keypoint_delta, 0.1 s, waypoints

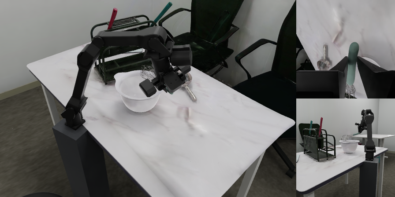R 75 605 807, 22 93 28, -83 33 -44, 13. Camera 821, 0 63 78, 100 0 0

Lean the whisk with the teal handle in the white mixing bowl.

R492502526484514460508502468
